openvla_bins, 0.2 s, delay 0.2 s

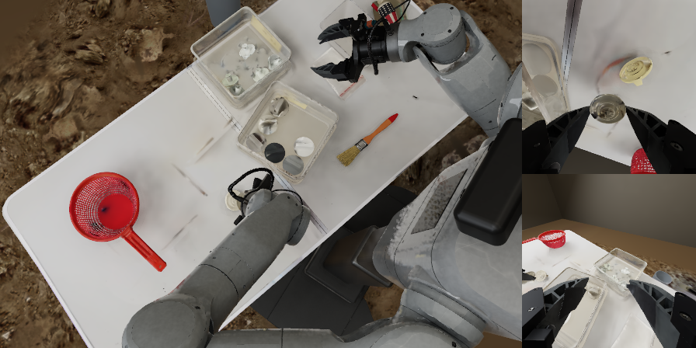R 131 -262 925, -83 -3 56, 18 -96 21, 68. L -34 65 1010, -25 -4 97, -42 91 -7, 54. Camera 1060, 0 -23 -97

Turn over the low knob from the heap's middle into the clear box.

116 147 131 125 117 113 184 132 115 121 145 142 127 130
